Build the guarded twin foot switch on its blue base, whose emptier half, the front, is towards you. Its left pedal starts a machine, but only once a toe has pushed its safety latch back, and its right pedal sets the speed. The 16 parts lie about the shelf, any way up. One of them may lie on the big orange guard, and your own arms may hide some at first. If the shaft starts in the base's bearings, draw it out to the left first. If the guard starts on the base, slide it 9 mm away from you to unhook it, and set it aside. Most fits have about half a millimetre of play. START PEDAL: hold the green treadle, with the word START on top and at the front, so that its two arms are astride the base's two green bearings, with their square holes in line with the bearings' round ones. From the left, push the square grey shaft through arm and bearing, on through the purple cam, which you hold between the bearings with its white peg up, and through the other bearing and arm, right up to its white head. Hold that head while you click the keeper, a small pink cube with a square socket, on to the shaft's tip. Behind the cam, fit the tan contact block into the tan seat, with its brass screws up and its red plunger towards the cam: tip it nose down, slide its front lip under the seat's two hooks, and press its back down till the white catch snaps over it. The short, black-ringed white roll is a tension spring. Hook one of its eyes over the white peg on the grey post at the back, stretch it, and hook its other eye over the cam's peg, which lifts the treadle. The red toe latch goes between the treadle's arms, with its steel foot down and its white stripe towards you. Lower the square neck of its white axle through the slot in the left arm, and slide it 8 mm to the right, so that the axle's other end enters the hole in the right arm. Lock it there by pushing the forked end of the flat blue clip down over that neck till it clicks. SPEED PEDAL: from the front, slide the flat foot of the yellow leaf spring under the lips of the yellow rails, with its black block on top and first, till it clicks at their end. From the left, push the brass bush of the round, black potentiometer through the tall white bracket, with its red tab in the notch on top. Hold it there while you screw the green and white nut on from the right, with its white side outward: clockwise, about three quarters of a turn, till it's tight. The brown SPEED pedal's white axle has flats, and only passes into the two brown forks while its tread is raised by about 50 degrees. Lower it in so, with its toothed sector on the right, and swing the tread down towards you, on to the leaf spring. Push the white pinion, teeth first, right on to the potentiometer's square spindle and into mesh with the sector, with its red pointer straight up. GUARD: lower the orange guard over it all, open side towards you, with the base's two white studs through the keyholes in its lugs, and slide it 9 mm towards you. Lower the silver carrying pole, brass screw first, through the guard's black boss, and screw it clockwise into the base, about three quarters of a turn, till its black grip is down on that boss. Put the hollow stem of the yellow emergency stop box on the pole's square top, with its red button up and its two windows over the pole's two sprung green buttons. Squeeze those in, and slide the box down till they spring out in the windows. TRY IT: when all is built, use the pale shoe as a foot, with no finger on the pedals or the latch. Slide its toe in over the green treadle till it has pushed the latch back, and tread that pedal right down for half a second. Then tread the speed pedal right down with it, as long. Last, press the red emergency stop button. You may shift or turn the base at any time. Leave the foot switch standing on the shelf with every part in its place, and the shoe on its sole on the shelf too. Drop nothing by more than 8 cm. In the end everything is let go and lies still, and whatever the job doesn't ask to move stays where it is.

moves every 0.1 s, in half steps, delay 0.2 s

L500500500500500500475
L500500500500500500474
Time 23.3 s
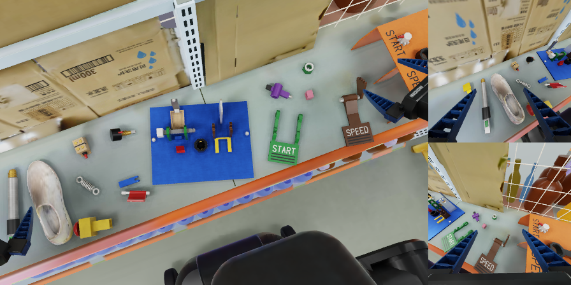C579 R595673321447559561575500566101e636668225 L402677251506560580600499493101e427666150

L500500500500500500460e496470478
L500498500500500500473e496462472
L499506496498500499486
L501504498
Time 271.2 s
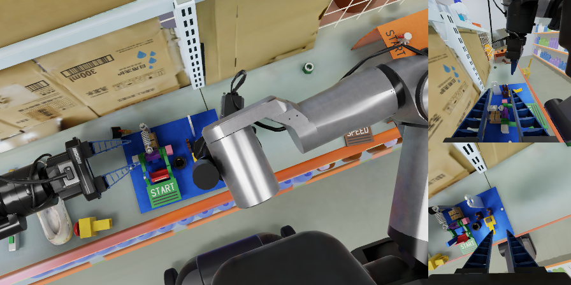C579 R511685281492598520599510492029e576608288 L467669279591512539537517409041e407643188

hold
hold
hold
hold
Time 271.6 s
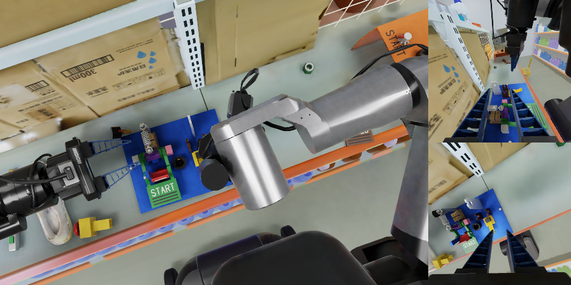C579 R512683281492597521599511489029e579607287 L467669279591512539537517409041e407643188

R499502504497504501500e502502501
R500504513494516505500e510506501
R505510525491534508500e520510502
R510518537486550512500e532516504
R515522551483564515500e545520504
R524526564482576517500e552524500
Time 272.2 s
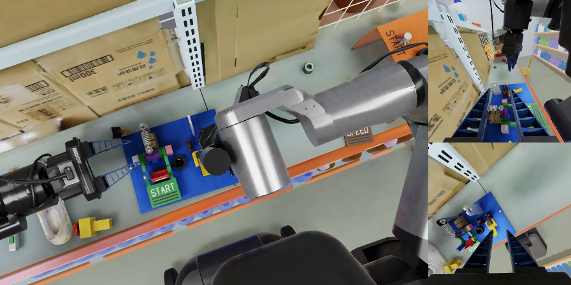C579 R512684285490598518595515472029e582608288 L467669279591512539537517409041e407643188

R534530573481586519500e559524498
R546534586479594519500e565526493
R561538594479598519500e567526487
R576542597481602519500e568524484
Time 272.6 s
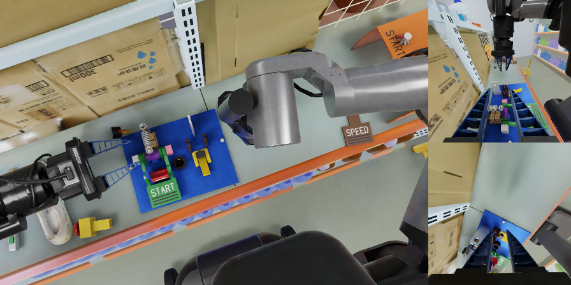C579 R518689301484598512554519418029e594612287 L467669279591512539537517409041e407643188

R593544598482602517500e567522479
R606546596485600514500e562518475
R616544591488596513500e558514474
R622540580490590512500e555512471
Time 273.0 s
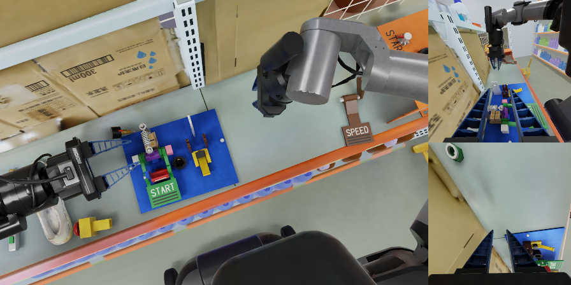C579 R535697321480597514482511402029e607616283 L467669279591512539537517409041e407643188

R621536567491582510500e549510471
R615532555493570508500e539506475
R601526540496556505500e532504477
R578520526497542503500e524502482
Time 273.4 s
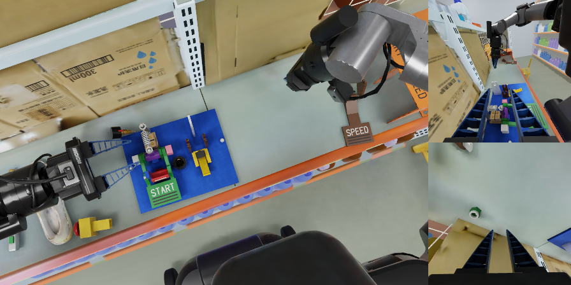C579 R555703335482596520434503425029e616618278 L467669279591512539537517409041e407643188

R546514514499524502500e514502490
R520506504500510500500e506500495
R504504499
hold
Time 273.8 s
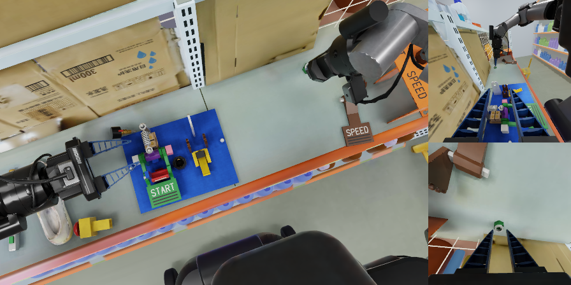C579 R568705340485596523417500444029e620618275 L467669279591512539537517409041e407643188

hold
hold
R501502498500500500514
R500502500500500500514
R500500500500500500509
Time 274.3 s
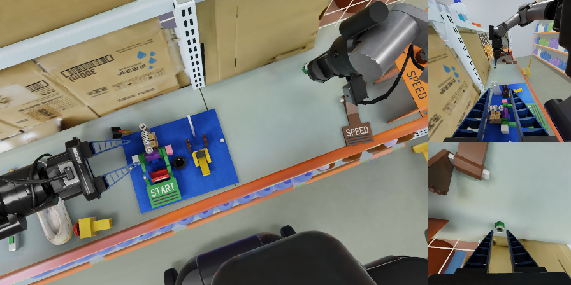C579 R568706340485596523417500445034e621618275 L467669279591512539537517409041e407643188

hold
hold
hold
hold
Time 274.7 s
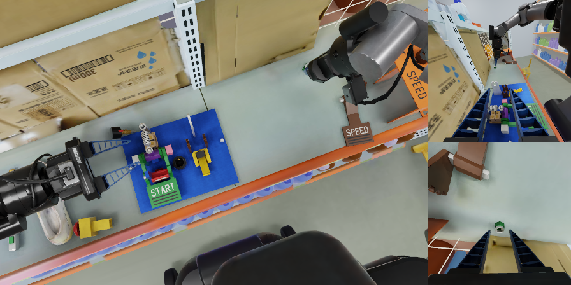C579 R568706340485596523417500445043e620619275 L467669279591512539537517409041e407643188

R499508504500502500500
R498514506500506500500
R497512503
R499512502
R499514502
R499516502
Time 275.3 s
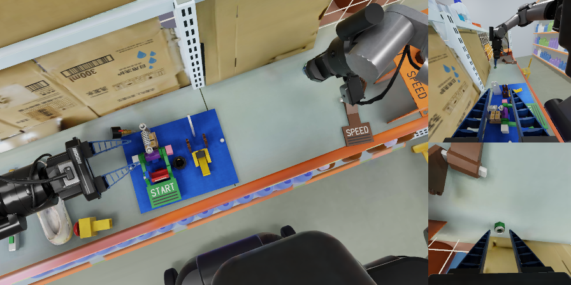C579 R568707341486596524415500447043e620619276 L467669279591512539537517409041e407643188

R499516502
R499514502
R500512500
R500512500
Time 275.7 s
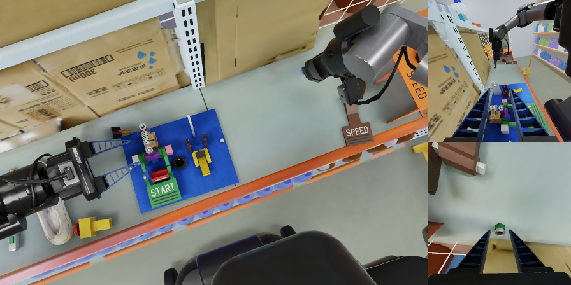C579 R567710341486596524415500447043e619620277 L467669279591512539537517409041e407643188

R500510500
R500508500500500500460
R500504500500500500460
R501504498498500499471
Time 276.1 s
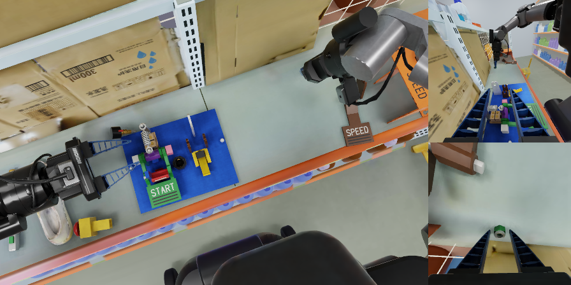C579 R567711341486596524415500447036e618621277 L467669279591512539537517409041e407643188

R501504498498500499476
R501502498500500500476
R501502498500500500476
R503492499
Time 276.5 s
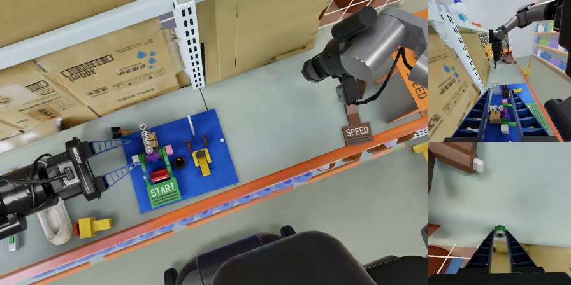C579 R567711342486596524415500447024e618621277 L467669279591512539537517409041e407643188

R503480499
R500478500
R497488503
R497496501
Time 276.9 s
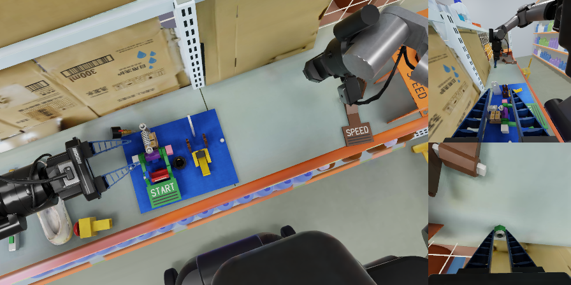C579 R568709341486596523415500447024e619620277 L467669279591512539537517409041e407643188

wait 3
R499498491
R500498481
R503498478
R504498480500498500490
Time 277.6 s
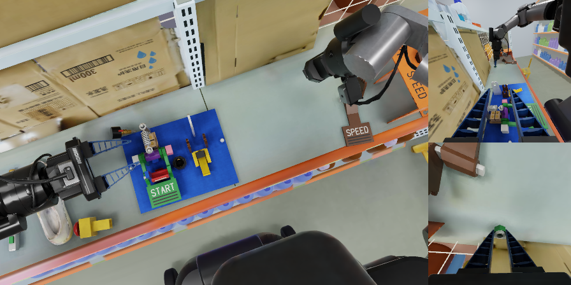C579 R567708340486596523415500447024e619620276 L467669279591512539537517409041e407643188

R503500482
R505500485
R504500489
R504500489
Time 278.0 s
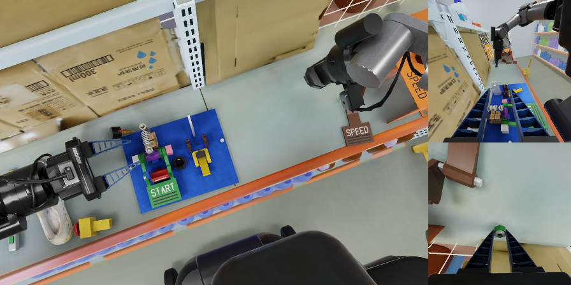C579 R568708336485596523416500446024e622618274 L467669279591512539537517409041e407643188

R504500489500498500490
R504500489
R503502490
R503502490
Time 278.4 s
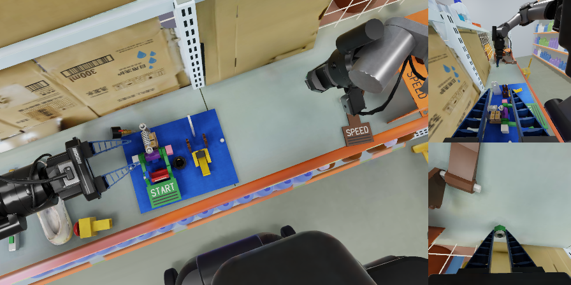C579 R568708334485596523416500446024e623618273 L467669279591512539537517409041e407643188

R503502490
R504502489
R504502489
R504502489
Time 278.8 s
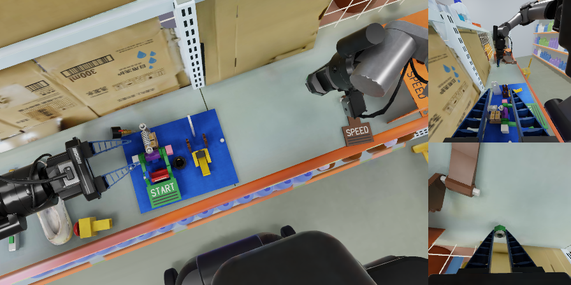C579 R568707332485596523416500445024e624617272 L467669279591512539537517409041e407643188

R503502490
R503502490498498499490
R504502489
R505502491
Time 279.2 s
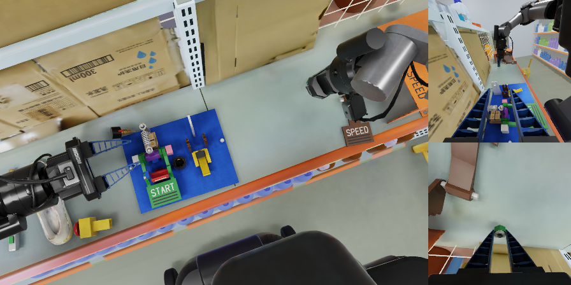C579 R568707331485596523416500445024e625617271 L467669279591512539537517409041e407643188

R504502495
R503502497
R503502497
R503502499
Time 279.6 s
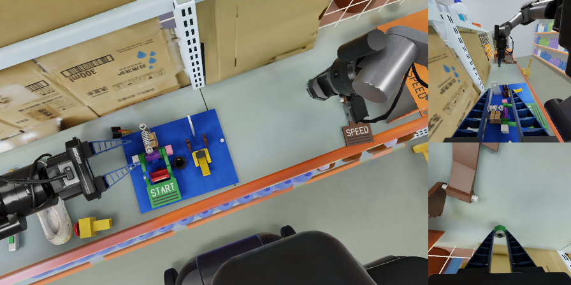C579 R568707329485596522417500445024e625617271 L467669279591512539537517409041e407643188

R503502499
R503502499
R503502499
R503502499
R503502499
R503502499
hold
R503510499
R500516500
R500514500
R498512499
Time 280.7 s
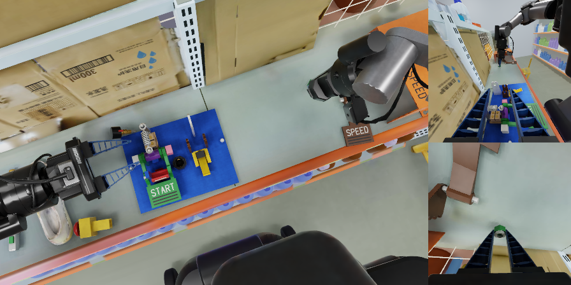C579 R569708329485596522417500445024e625617271 L467669279591512539537517409041e407643188

R500514500
R498514499
R500508500500500500514
R498502499500500500511
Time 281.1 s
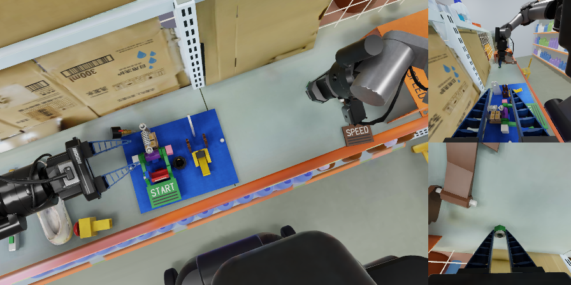C579 R569711329485596522417500445024e625618271 L467669279591512539537517409041e407643188

R500502500500500500510
hold
hold
hold
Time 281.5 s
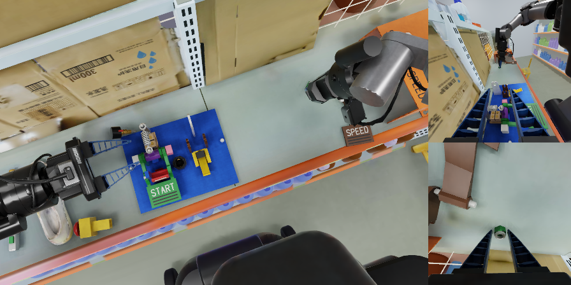C579 R569711329485596523416500445035e625618271 L467669279591512539537517409041e407643188

R501490496
R502478494
R502468494
R501464498
R500476500
R497488501
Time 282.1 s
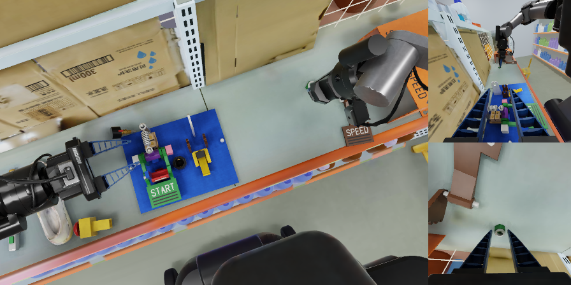C579 R570708328485596522416500445035e626617270 L467669279591512539537517409041e407643188

R498496499
R497496501
R497496501
R497496501
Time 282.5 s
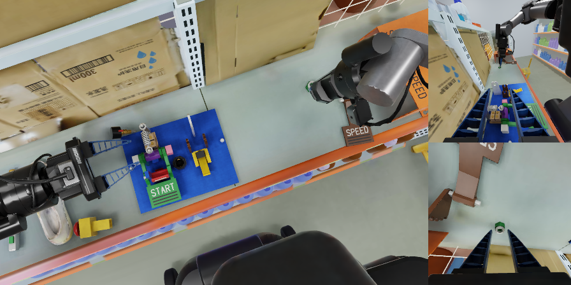C579 R570706327485596522417500445035e627616269 L467669279591512539537517409041e407643188

R497496501
R497496501
R497496501
R499496502
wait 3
R497500503490500493505
R496500505477500486505
R489498509482498490500
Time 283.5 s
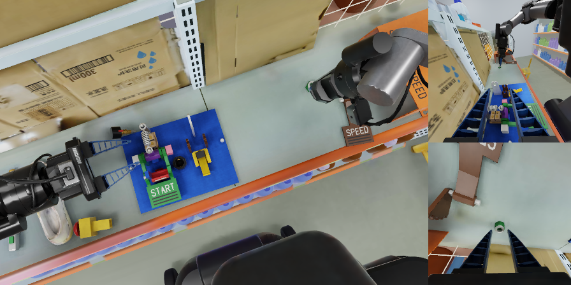C579 R571706327488597519416500445037e625616271 L467669279591512539537517409041e407643188

R493498510485500489500
R496500507478500485500
R491498508483500488500
R492500506495500496500
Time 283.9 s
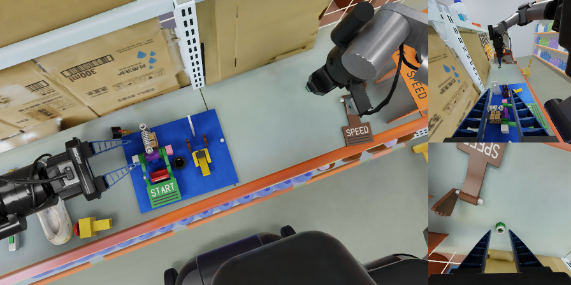C579 R570706328496600506417500445039e618618277 L467669279591512539537517409041e407643188

hold
hold
hold
hold
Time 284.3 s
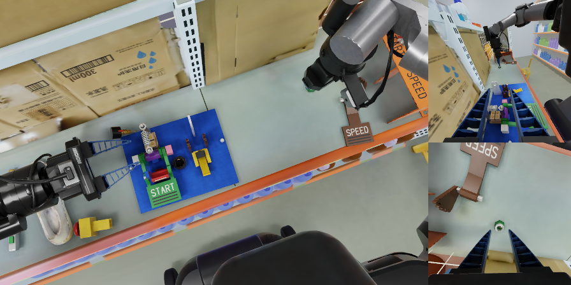C579 R569705329499600501417500445039e613619281 L467669279591512539537517409041e407643188

R503508499
R503514499500502500500
R503512499
R501512498
R500514500
R503516499
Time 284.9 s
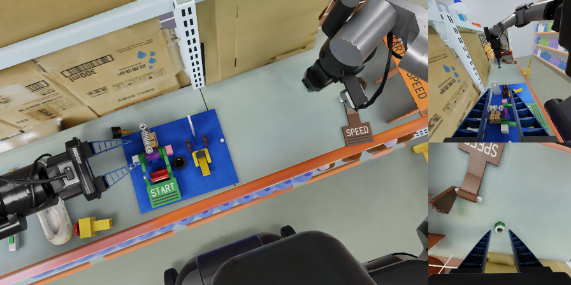C579 R569707329499600502416500445039e613619281 L467669279591512539537517409041e407643188

R503516499
R501514498
R501512498
R500512500
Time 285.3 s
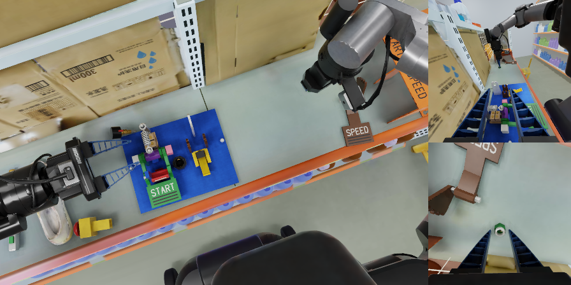C579 R569710329499600502416500445039e613620281 L467669279591512539537517409041e407643188

R500512500
R500508500499500497461
R503504499499500497461
R501500498500502500475
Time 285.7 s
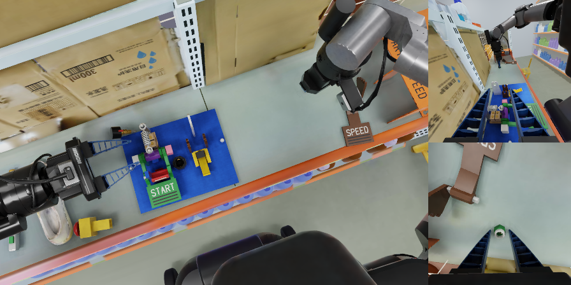C579 R569711329499600501416500445025e613621281 L467669279591512539537517409041e407643188

R500500500500502500476
R502500501500500500476
R502502501500500500476
R500490500
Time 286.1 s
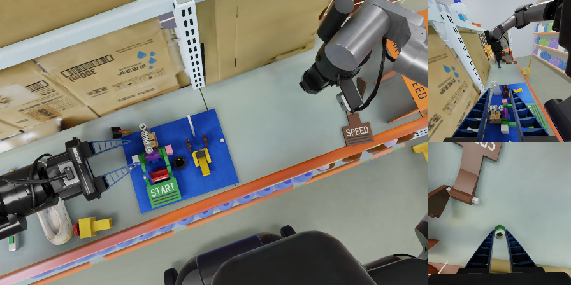C579 R569711329499600501416500445024e612621281 L467669279591512539537517409041e407643188

R500478500
R499478502
R497488501
hold
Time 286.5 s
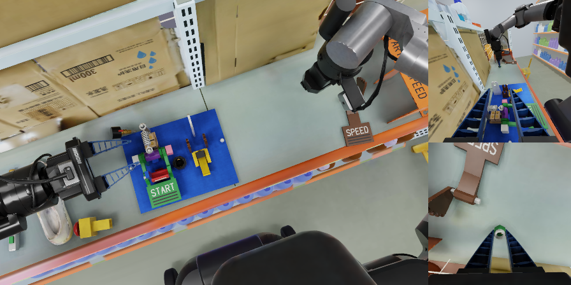C579 R569709329499600501416500446024e613620281 L467669279591512539537517409041e407643188

hold
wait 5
L502508501501502504500e500498506
L506526502497506518500e499490516
L506550506493512536500e499476531
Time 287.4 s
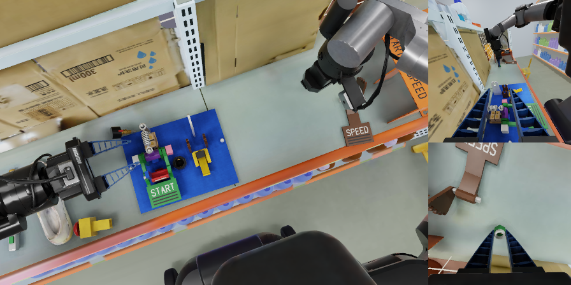C579 R569708329499600501416500445024e613620281 L467670278591513539537517408041e407642189

L500562513495514551500e499464542
L481566521496512560500e501456544
L460560527499508565500e504450541
L441548536503504564500e506448535
